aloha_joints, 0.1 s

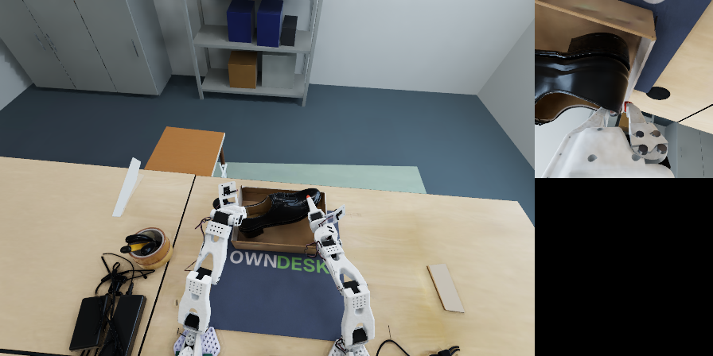R joints -20 31 -8 -12 12, 378 -88 89, 94 25 -22, -15 -28 -95, 39. L joints 9 31 -57 80 120, 314 135 104, 56 -10 -82, -18 95 -24, 13. Camera -76 33 766, 63 2 -78, 7 -100 3
[0.156, 0.544, -0.991, 1.398, 2.091, 0.12, -0.350, 0.535, -0.144, -0.211, 0.211, 0.34]

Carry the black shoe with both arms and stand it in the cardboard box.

[0.164, 0.545, -1.025, 1.385, 2.084, 0.00, -0.350, 0.556, -0.152, -0.239, 0.196, 0.00]
